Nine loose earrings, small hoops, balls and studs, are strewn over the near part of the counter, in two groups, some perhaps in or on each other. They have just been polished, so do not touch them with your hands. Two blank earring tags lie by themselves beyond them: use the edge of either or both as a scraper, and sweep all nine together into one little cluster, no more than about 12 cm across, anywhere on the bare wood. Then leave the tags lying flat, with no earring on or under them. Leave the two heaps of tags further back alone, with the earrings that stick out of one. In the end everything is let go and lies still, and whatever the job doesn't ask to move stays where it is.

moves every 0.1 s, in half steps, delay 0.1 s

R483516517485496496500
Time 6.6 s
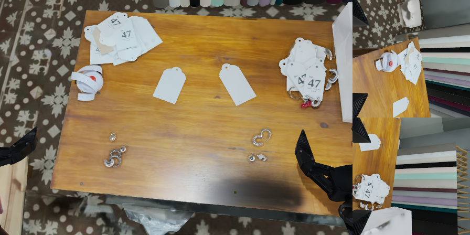C571 R560679309487528595599500513103e572652162 L399679315538556574590498456103e430673213

R465534534470492491500
R453522550470490489493e557566612
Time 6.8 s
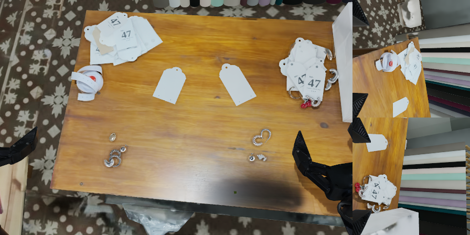C571 R559684310487538592599500515103e574655166 L399679315538556574590498456103e430673213

R454516554472490490493e549568638
R454516556472488488490
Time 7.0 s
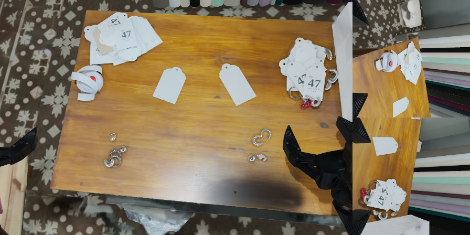C571 R554688314486550585598499517101e578661177 L399679315538556574590498456103e430673213

R455516558472490488493
R453516560472490490493
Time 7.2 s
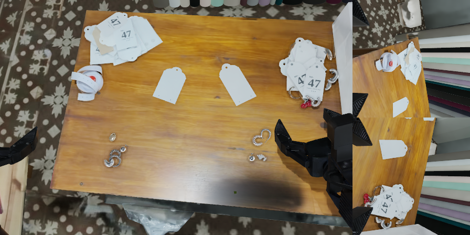C571 R550692318485561578598496521095e579667192 L399679315538556574590498456103e430673213

R451518561472490492495
R453520560470492491493
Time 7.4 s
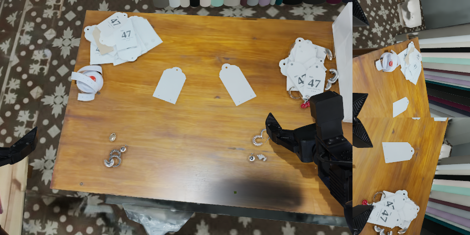C571 R545696322484570570597496525091e577671209 L399679315538556574590498456103e430673213

R463524557467492487495e568450683
R471536555459492484493e555432692
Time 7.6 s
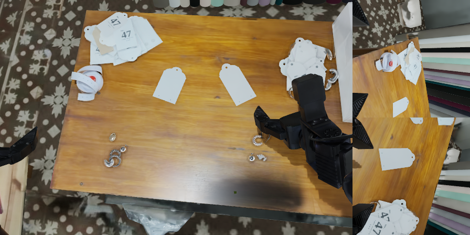C571 R540698326483575564596497529088e579670222 L399679315538556574590498456103e430673213

R468538564453492483495e529418704
R469538572450492482492e499406707
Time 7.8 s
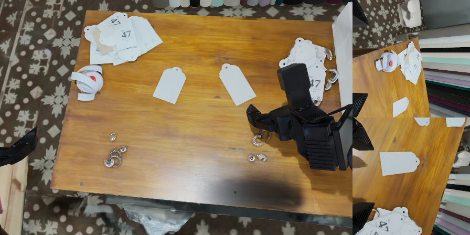C571 R536702329484582555595497532084e582667234 L399679315538556574590498456103e430673213

R470536576452492479494e473396693
R470528568461492482493e456398655
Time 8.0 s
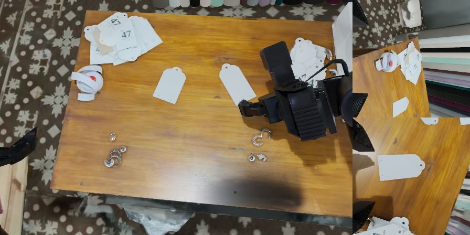C571 R532707334487591540593498535080e581659251 L399679315538556574590498456103e430673213

R470516552474492488495
R477514536480494491500
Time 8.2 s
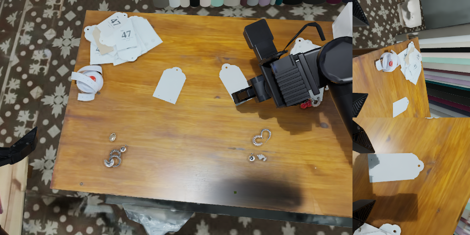C571 R529710339490596527592498538077e577650265 L399679315538556574590498456103e430673213

R485506521489496496500
R486504516491498495495e488450538
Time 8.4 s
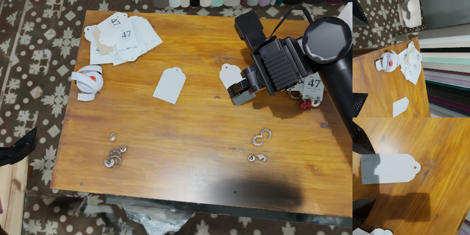C571 R527712342492597521592499540075e573644272 L399679315538556574590498456103e430673213

R488510514489498496500e486444541
R499508520491496493500
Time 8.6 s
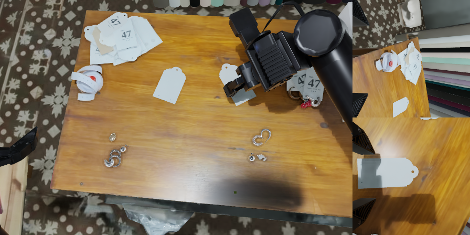C571 R525713343492598517591500541073e571640275 L399679315538556574590498456103e430673213

R497504519493498495500
R492502513493498495500
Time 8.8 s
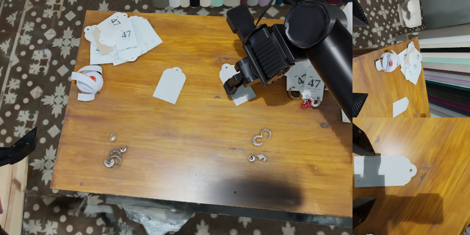C571 R525714345494599514591500542071e569635279 L399679315538556574590498456103e430673213

R490504512493498497500
R490504512495498497500e472450525
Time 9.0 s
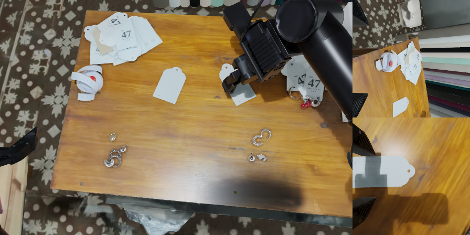C571 R524715345494599511591501542071e566631281 L399679315538556574590498456103e430673213

R492504511495498497500e467448524
R512502514499498492500
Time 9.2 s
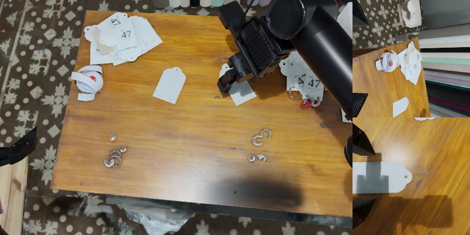C571 R521716346493599508590503543071e563627283 L399679315538556574590498456103e430673213

R508498511
hold
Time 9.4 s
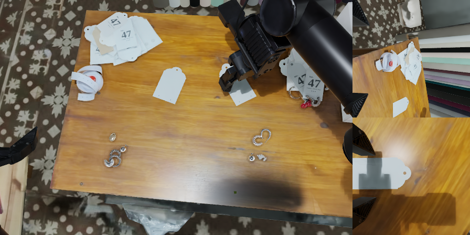C571 R523716347496600508590500543071e561624284 L399679315538556574590498456103e430673213

hold
hold
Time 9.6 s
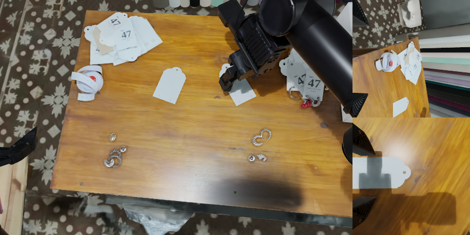C571 R523716347496600508590500543071e561624285 L399679315538556574590498456103e430673213

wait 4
R496502503
R493506505502500502500
R492506503
